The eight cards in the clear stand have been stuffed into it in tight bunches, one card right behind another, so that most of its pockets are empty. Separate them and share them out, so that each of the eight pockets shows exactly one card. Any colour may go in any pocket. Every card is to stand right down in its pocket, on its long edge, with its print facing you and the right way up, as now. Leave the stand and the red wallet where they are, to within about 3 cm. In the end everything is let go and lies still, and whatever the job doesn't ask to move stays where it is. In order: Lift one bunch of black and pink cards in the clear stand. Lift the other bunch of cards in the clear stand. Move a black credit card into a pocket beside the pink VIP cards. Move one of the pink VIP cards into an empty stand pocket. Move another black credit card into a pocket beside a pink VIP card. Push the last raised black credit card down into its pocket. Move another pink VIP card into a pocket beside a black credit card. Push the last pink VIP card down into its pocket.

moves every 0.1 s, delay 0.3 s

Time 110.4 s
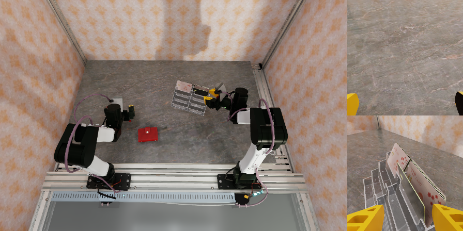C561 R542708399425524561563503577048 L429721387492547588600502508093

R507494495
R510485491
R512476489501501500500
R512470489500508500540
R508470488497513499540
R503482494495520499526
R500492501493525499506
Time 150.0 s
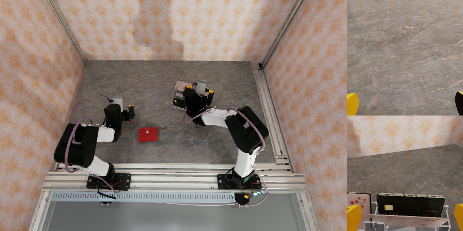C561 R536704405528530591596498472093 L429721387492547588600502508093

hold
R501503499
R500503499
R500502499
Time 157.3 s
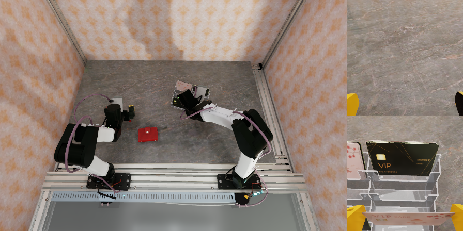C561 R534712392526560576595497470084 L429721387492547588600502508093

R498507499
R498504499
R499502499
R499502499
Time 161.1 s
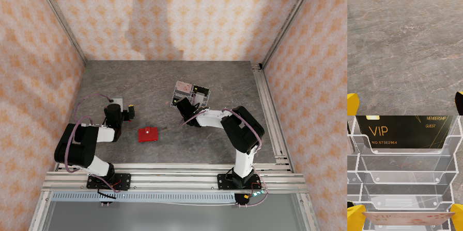C561 R533725391526560575595499468084 L429721387492547588600502508093

R500499500500500501509
R500499500500500501506
hold
hold
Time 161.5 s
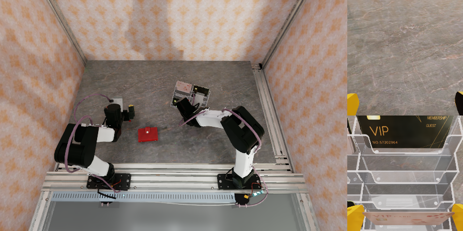C561 R532725391526560576595499468090 L429721387492547588600502508093

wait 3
R498486495
R496472490
R498464489502495500500
R500456491505491500500
R506461497508485500500
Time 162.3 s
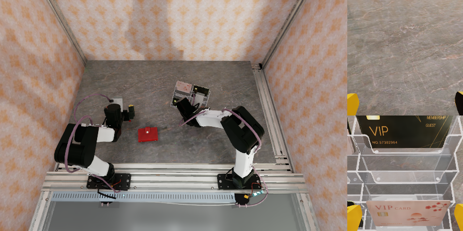C561 R532725390526561575595499468093 L429721387492547588600502508093

R510473500509479498500
R508481504510475498500
R505477509512472500500
R498470512515470502500
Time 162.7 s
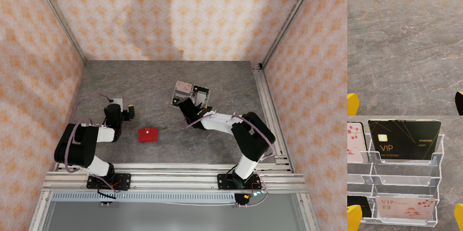C561 R533716387520557580597501475093 L429721387492547588600502508093

R494466512517468502500
R493465512517467502500
R492466510518466502500
R492467510517465503500
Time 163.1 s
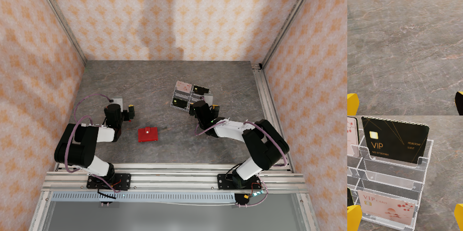C561 R540716387505553585600500494093 L429721387492547588600502508093

R491469509517464504500
R491471509516462505500
R490473507516461506500
R489478505515461505500
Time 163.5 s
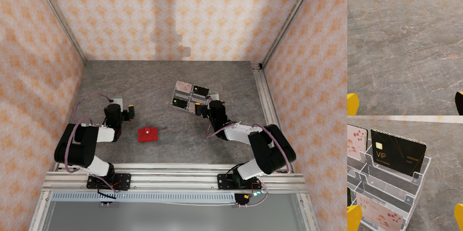C561 R545713390484546588599501517093 L429721387492547588600502508093

R488485502513460504500
R487484501513460504500
R488478504515461505500
R483474506516466504500
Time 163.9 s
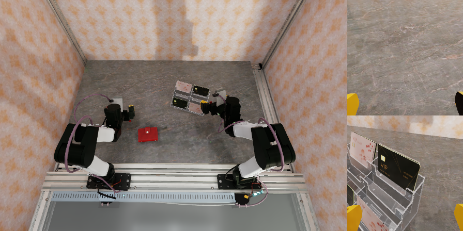C561 R549712393457537582589506544093 L429721387492547588600502508093

R479477504514472503500
R479480501512478502500
R482483501510483501500
R485485503509487501500
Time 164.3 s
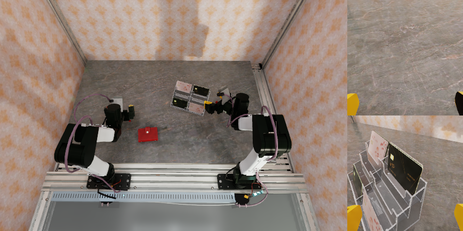C561 R549711396438531572577508563093 L429721387492547588600502508093

R485487504508489500500
R486488505508490500500
R487487504508491500500
R488487503507491500500
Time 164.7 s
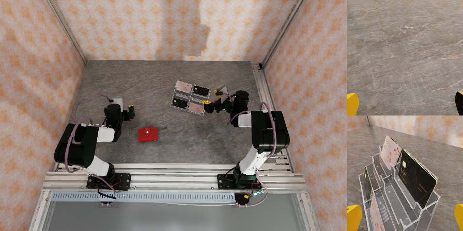C561 R545710397430528566570508571093 L429721387492547588600502508093

R490487501507491500500
R491487501507492500500
R491489500506492500500
R491490499506492500500
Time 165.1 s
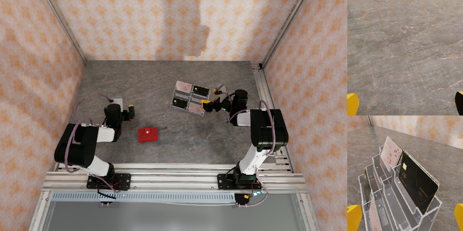C561 R544710398429528565569507572093 L429721387492547588600502508093

R492491499505493500500
R495494498504495500500
R497496499503497500500
R499498500
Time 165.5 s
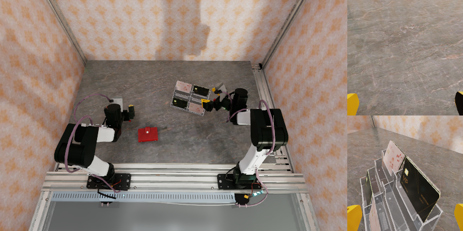C561 R543709399427526563566505575093 L429721387492547588600502508093

hold
hold
hold
hold
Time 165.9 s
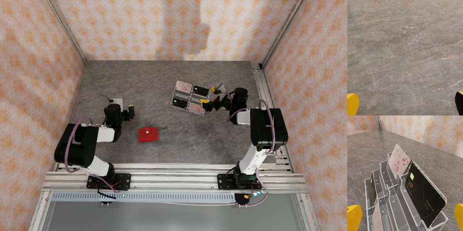C561 R542707398424524561563502578093 L429721387492547588600502508093

hold
R499501502
R497502502
R497502502
R498502502
R501501502
R501500502
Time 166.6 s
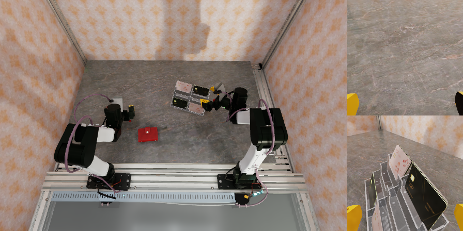C561 R541707399424523560562502578093 L429721387492547588600502508093

R501500502
R501501502
R502501502
R502500502
R502501502
R502501502
R501500501
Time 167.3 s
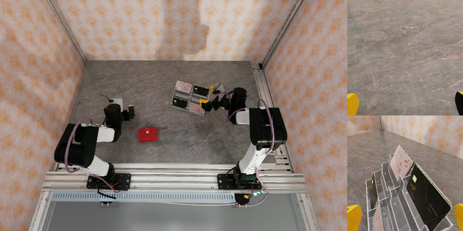C561 R540707399424523560562502578093 L429721387492547588600502508093

hold
hold
hold
R500500500499500501460
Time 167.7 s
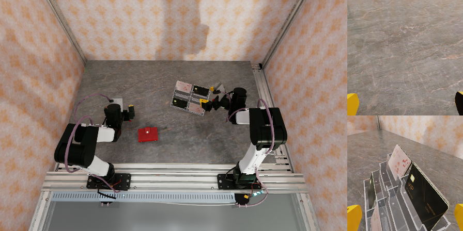C561 R541708399424524561563501578093 L429721387492547588600502508093

R500500500499500501460
R500500500499500500460
R500500500500500500477
R500500499500500500487
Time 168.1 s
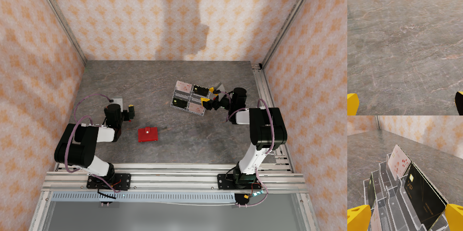C561 R541708399425524561563502577064 L429721387492547588600502508093

hold
hold
hold
hold
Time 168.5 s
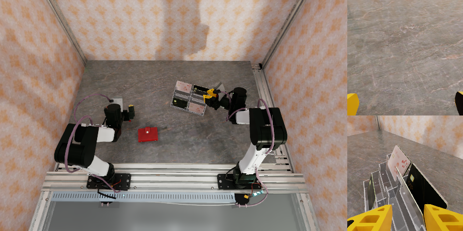C561 R541707399425524561564502577032 L429721387492547588600502508093

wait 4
R500501499500500500516
R500501499500500500516
R500501499500500500508
hold
hold
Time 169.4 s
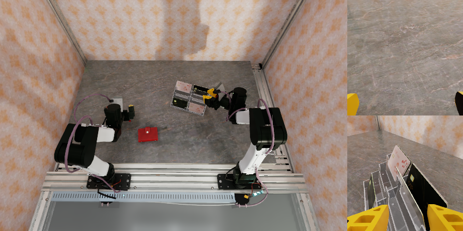C561 R541707399425524561564502577043 L429721387492547588600502508093

hold
R503498497
R507495494
R510486491500501500500
R512476489500502500500
R512466489501508499540
